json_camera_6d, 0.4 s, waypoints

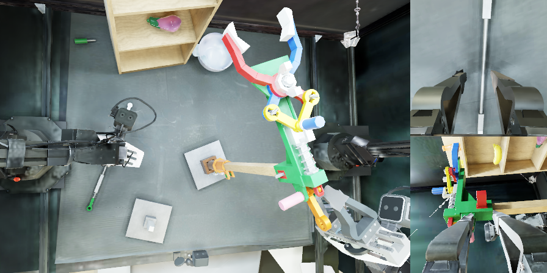R 180 85 418, -59 -80 -8, -27 10 96, 23. L -264 48 787, -27 3 96, -91 -32 -24, 32. Camera 850, 26 -7 -96
{"right": {"position": [0.180, 0.085, 0.418], "rotation": [0.762, -0.586, 0.276, -0.268, 0.103, 0.958], "gripper": 0.023}, "left": {"position": [-0.264, 0.048, 0.787], "rotation": [-0.305, 0.946, -0.113, -0.914, -0.324, -0.243], "gripper": 0.032}}

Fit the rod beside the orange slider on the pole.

{"right": {"position": [0.180, 0.085, 0.418], "rotation": [0.762, -0.586, 0.276, -0.268, 0.104, 0.958], "gripper": 0.023}, "left": {"position": [-0.272, 0.050, 0.794], "rotation": [-0.315, 0.942, -0.118, -0.906, -0.336, -0.258], "gripper": 0.033}}
